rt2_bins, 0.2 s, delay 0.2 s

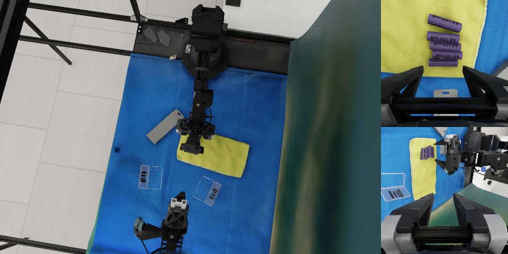R 0 -144 298, 0 77 -64, -1 64 77, 31. L 9 112 36, -1 -17 -99, -100 1 1, 65. Camera 25 -94 1302, -3 18 -98, 99 16 0

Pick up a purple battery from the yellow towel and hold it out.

0 128 128 128 128 128 128 141 128 128 128 128 128 128 2
